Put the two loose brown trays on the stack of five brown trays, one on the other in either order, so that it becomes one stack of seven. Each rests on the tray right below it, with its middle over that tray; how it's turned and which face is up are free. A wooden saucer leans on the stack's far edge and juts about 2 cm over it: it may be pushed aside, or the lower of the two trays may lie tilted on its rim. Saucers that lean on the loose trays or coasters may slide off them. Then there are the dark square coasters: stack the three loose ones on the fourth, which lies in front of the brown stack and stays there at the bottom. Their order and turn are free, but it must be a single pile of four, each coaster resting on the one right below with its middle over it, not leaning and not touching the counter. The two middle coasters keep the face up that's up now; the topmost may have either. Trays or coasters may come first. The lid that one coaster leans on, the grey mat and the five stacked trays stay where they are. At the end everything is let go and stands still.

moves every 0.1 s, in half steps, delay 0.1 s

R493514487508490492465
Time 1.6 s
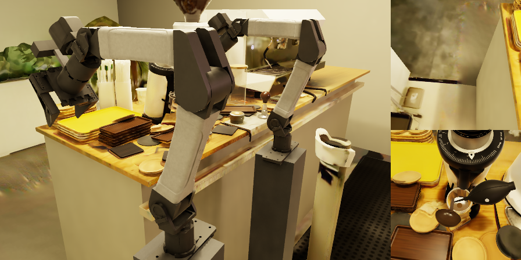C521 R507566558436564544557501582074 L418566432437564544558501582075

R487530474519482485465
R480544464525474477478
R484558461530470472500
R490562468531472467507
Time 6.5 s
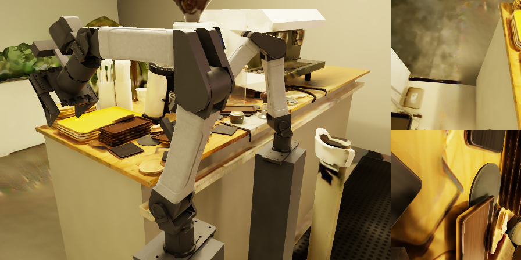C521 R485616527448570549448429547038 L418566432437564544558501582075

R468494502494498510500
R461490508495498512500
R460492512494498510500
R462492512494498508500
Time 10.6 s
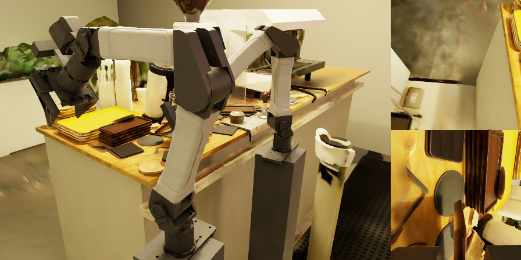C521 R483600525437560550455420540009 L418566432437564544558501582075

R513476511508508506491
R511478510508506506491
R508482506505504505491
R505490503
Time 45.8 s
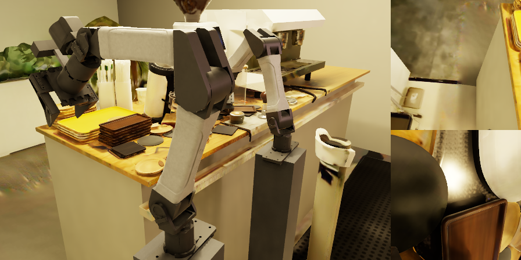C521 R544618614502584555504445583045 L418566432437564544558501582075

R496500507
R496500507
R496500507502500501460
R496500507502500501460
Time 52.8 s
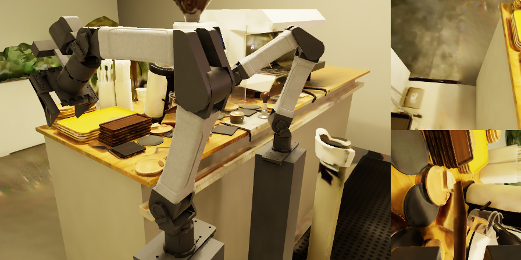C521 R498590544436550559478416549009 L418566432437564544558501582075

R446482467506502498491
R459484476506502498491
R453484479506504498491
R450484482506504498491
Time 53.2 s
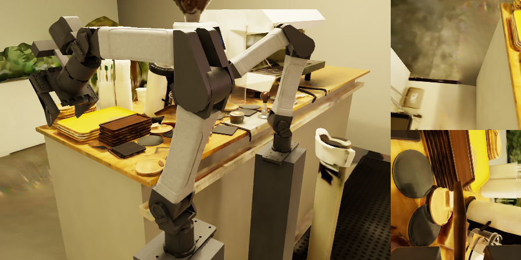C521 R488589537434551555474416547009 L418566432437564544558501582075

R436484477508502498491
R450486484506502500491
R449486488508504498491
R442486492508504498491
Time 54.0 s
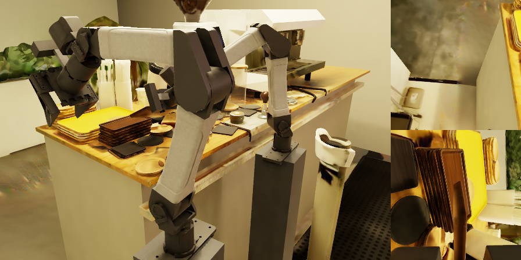C521 R467587528430550551471415545009 L418566432437564544558501582075

R422494504512500491491
R439498505510500491491
R443500511510500489491
R439500518511500487491
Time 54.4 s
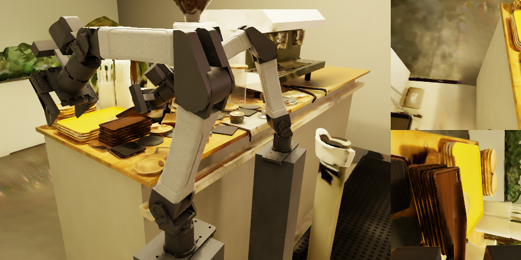C521 R455586526430550550469415542009 L418566432437564544558501582075

R423500520511500487491
R439504520509500487491
R452510529509502485491
R464514536511504485491
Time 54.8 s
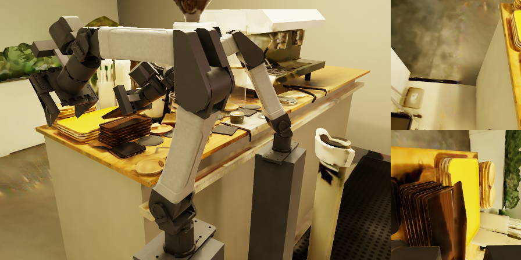C521 R442586525429551549466414539009 L418566432437564544558501582075

R460514537509504485491
R468516535509504485491
R475514531509504487491
R489512528508504490491
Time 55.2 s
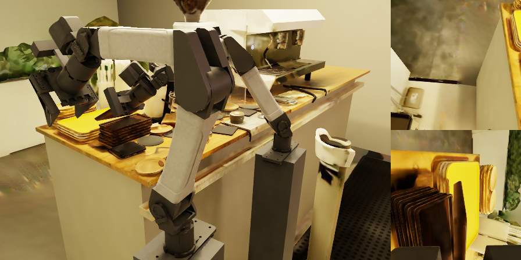C521 R435587527430552549462415537009 L418566432437564544558501582075

R495514528508506490491
R497516530506506492491
R494518533506506492491
R494520533505506495491
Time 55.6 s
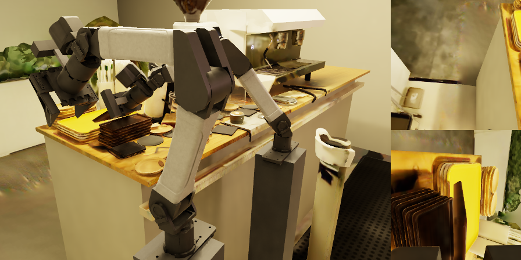C521 R433588528431553550460415535009 L418566432437564544558501582075

R492520533505506495491
R493520531505506495491
R494516526503506497491
R498514523503506497491
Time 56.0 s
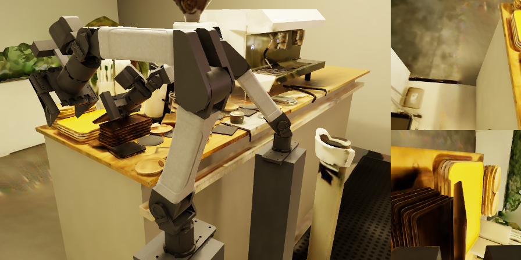C521 R432590529432553550459416535009 L418566432437564544558501582075

R499512521503506497491
R499512521503506497491
R499512521503506497491
R501510520503506497491
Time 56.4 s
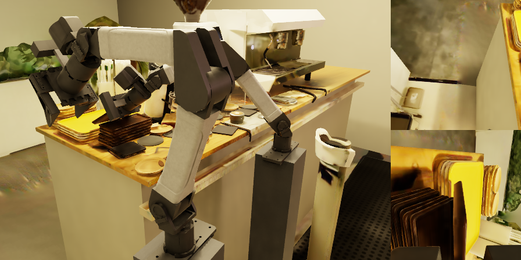C521 R431590530432553550459416535009 L418566432437564544558501582075

R504508515503506497491
R504504509
R505502503
R506500500
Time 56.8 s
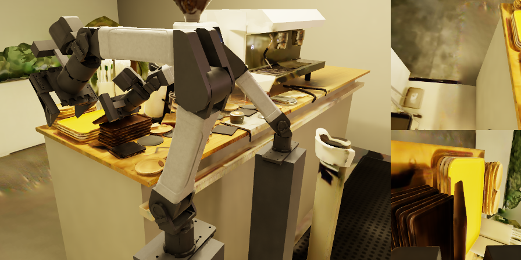C521 R431592532433553552460415535009 L418566432437564544558501582075

R506500500
R504500499
hold
hold
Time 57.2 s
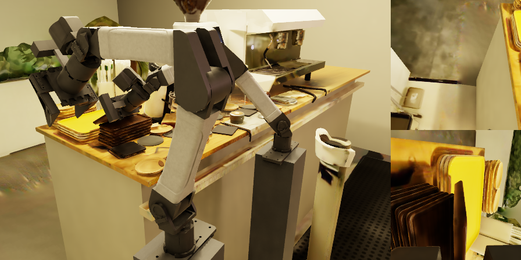C521 R431592532434553553459415535009 L418566432437564544558501582075

hold
hold
hold
R509522494498498501518
R517546487498498501518
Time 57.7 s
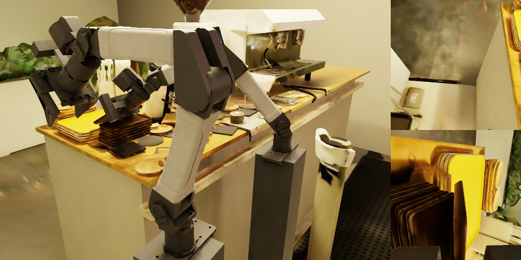C521 R432592533434553553459415534009 L418566432437564544558501582075

R515546488498500501518
R512528491
R510494477489498499500
R522488465481498490500
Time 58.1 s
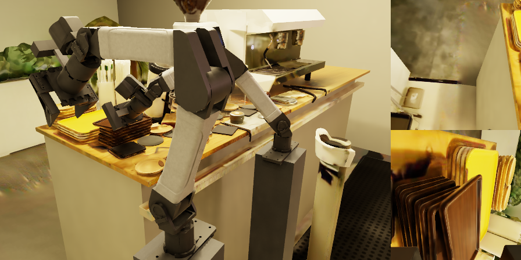C521 R435598533437556554456417534027 L418566432437564544558501582075

R551484466482502494500
R572474473486506502500
R592470482490508509500
R569470488492506510500
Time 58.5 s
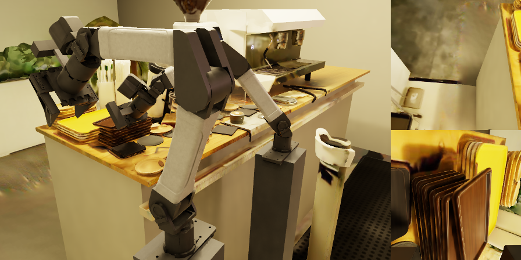C521 R442599531441561553453421539027 L418566432437564544558501582075

R564470500493510514500
R564472506494512518500
R584478513496516517500
R562476509496512517500
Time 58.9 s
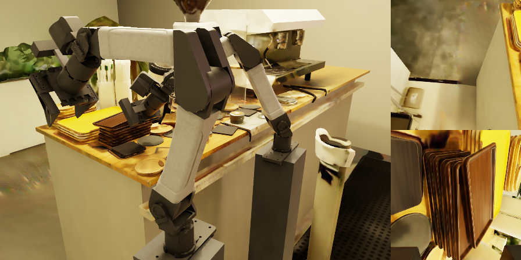C521 R454597532444561556456421542027 L418566432437564544558501582075

R557472512495514520500
R560472515495514522500
R580478523495518522500
R562480517494514518500
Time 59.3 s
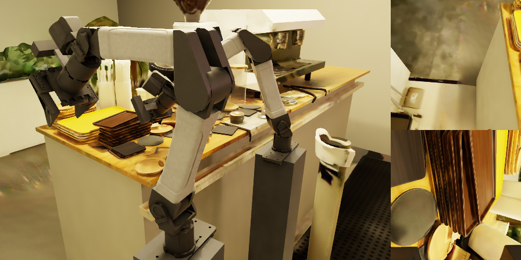C521 R465596534446559560461420545027 L418566432437564544558501582075

R559480520495516520500
R564482525495518520500
R585488534494522518500
R565488527494518516500
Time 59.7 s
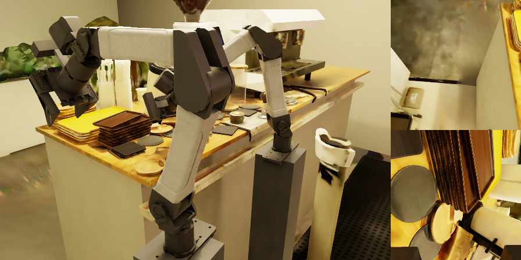C521 R475594537448557563468418548027 L418566432437564544558501582075

R563486529494518516500
R570492529493518514500
R590498537493522512500
R569498528494518510500
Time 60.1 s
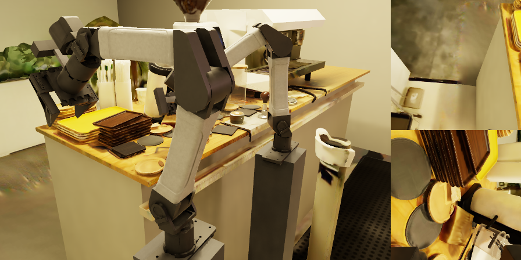C521 R486593541451556567476418551027 L418566432437564544558501582075

R570498529494520510500
R572502531494520508500
R591506540493524506500
R574504532493518506500
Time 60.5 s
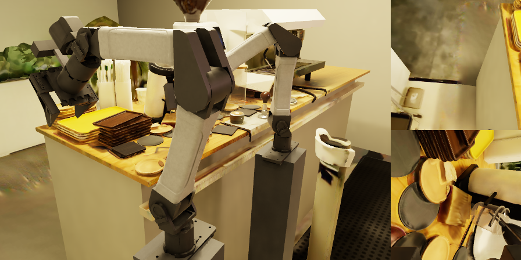C521 R495592547456556571484418555027 L418566432437564544558501582075

R572506531493518506500
R574508532493520506500
R587512541491524504500
R570512531493518504500
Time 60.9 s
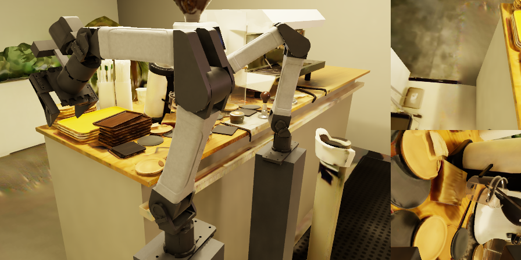C521 R506592553464556575492418557027 L418566432437564544558501582075

R566514530491518504500
R564518533491518504500
R577520540489522505500
R561520530489516505500
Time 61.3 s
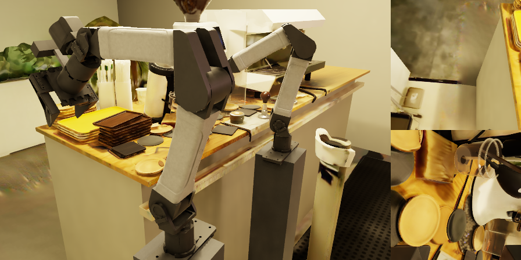C521 R517591560473556578501419559027 L418566432437564544558501582075

R555520529489516505500
R552524534489516505500
R563528544486520504500
R552524534488516503500
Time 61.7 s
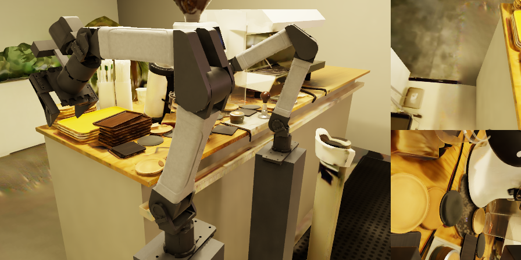C521 R526592568483558580510421560027 L418566432437564544558501582075

R542522535489514505500
R540524541489514505500
R545528554489518505500
R530522544491514504500
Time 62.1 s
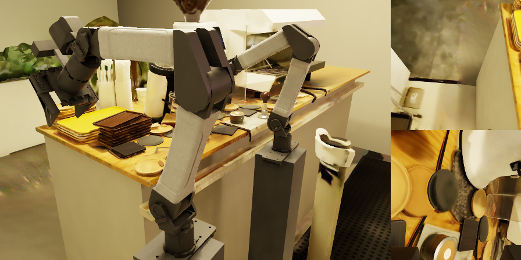C521 R536595576495561579518423561027 L418566432437564544558501582075

R516520547493514506500
R509514558496516509500
R512514571496520509500
R521518579496526509500
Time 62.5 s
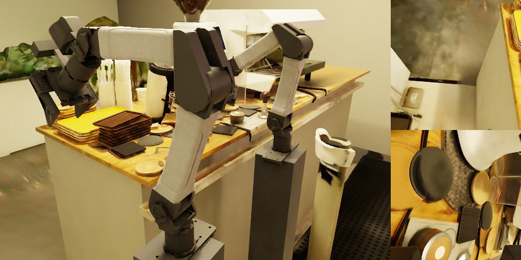C521 R543599584508565576524425562027 L418566432437564544558501582075

R512520578496524509500
R504518571496522509500
R497514550499514511500
R494512541499514511500
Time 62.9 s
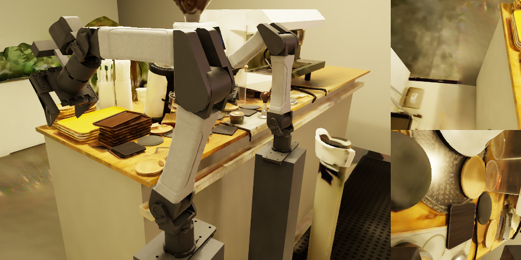C521 R548602596520567572532426559027 L418566432437564544558501582075

R496514532499512511500
R496516532498514509500
R500516525498512507500
R501514518497512505500
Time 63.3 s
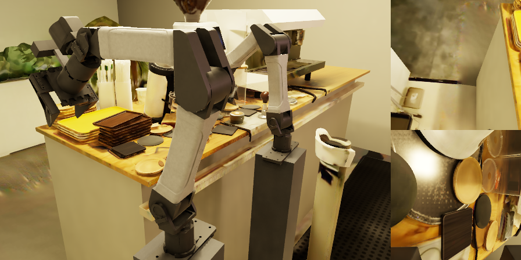C521 R547604602524567570537427557027 L418566432437564544558501582075

R500512516497510505500
R502510516499510504500
R504508515499510504500
R505508513499510502500
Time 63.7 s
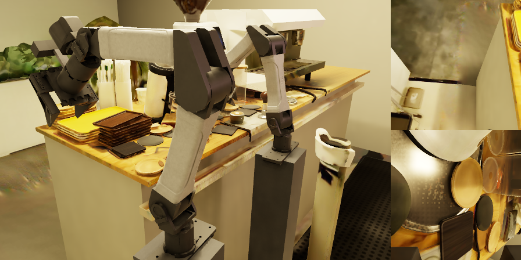C521 R547605605527568568540428557027 L418566432437564544558501582075

R505506511499508504500
R503506505501506504500
R504504499
R502504499
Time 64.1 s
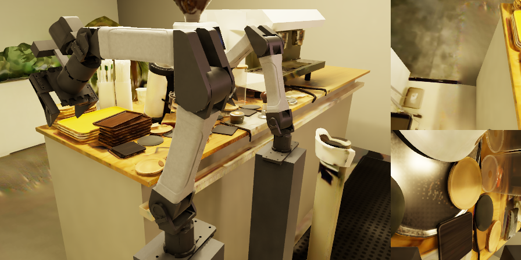C521 R548606607529568567542428556027 L418566432437564544558501582075

R502504499
R501504498
R502504499
hold
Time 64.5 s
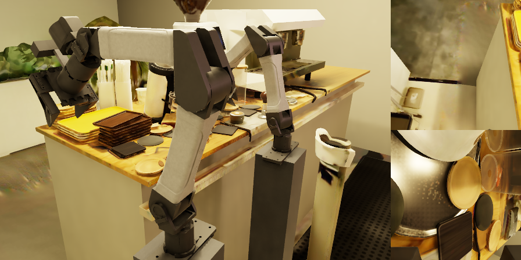C521 R548606607529568567542428555027 L418566432437564544558501582075

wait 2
R498504499
R498504499
R498502499
R498502499
R498502499
R498502499
hold
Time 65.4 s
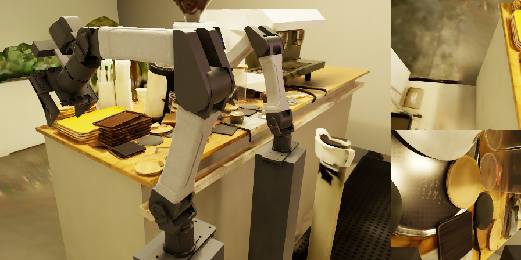C521 R548606607529568567543428554027 L418566432437564544558501582075

hold
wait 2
R502520499491504496500
R506540500482508494500
R504538501482506494500
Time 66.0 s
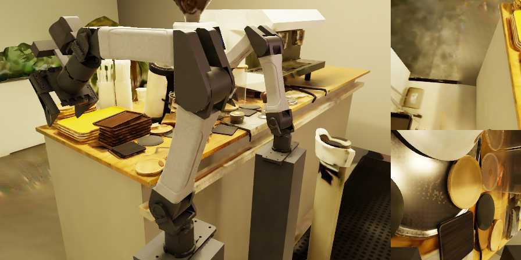C521 R548607607529569566544429555027 L418566432437564544558501582075

R508540500480508493500
R510530497482508494500
R507526502484508494500
R507520502486506495500
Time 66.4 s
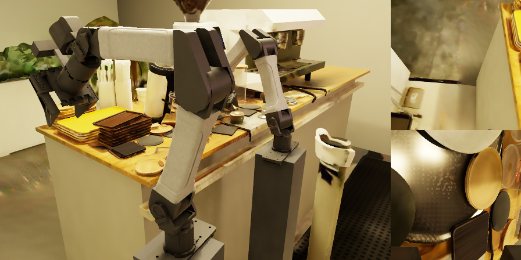C521 R549614607534574558543433560027 L418566432437564544558501582075

R507518502491506496500
R505514505493504498500
R504514509496504499500
R505514511
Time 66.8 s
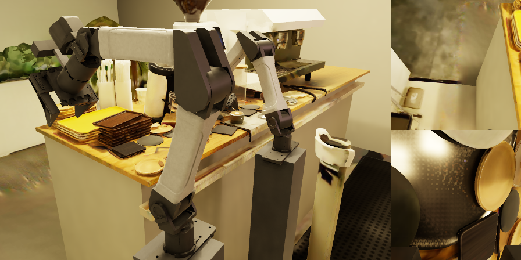C521 R550618606536576554544435562027 L418566432437564544558501582075

R504514514496504501500
R504518515
R504520515
R503512512
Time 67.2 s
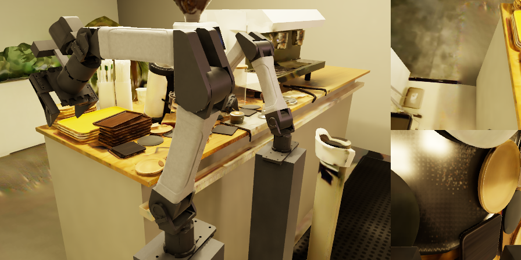C521 R550619607536577553544436563027 L418566432437564544558501582075

R503506510
R503508510
R503506510
R503508510
R502506508
R501506504
